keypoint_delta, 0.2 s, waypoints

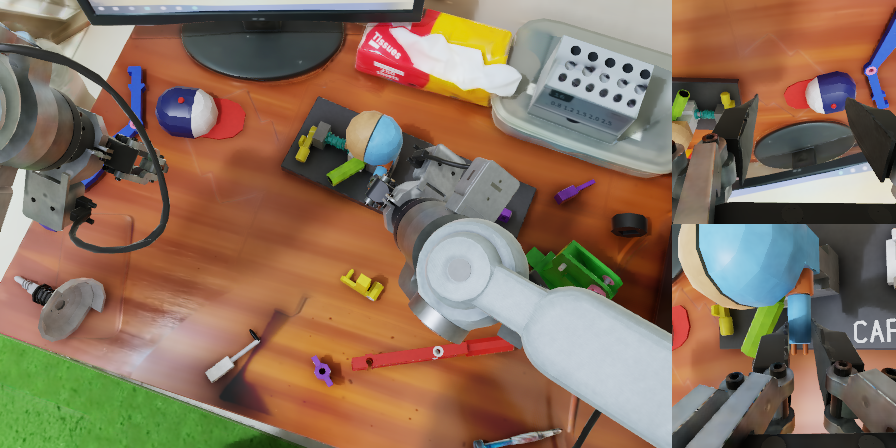R 55 766 304, -22 77 60, 79 50 -36, 13. L -213 634 279, 14 95 28, -91 1 42, 55. Camera 842, 0 95 31, 100 0 0

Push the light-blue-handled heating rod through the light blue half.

R513511494489484507465476518 L500500500496500502504499498
